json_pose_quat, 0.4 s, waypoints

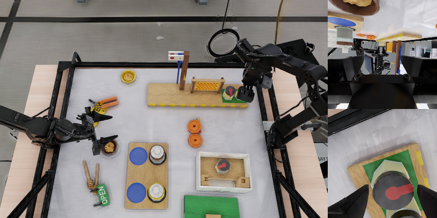R 209 -337 80, 0 -1 -100, -94 35 0, 52. L 30 199 103, 31 -90 -31, 94 34 -6, 80. Camera -314 8 1000, 43 -1 -90, 0 -100 1
{"right": {"position": [0.209, -0.337, 0.080], "rotation": [0.003, 0.570, -0.822, 0.002], "gripper": 0.052}, "left": {"position": [0.030, 0.199, 0.103], "rotation": [0.468, 0.449, 0.671, -0.359], "gripper": 0.080}}

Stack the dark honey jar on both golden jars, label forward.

{"right": {"position": [0.209, -0.337, 0.099], "rotation": [0.002, 0.572, -0.820, 0.002]}}
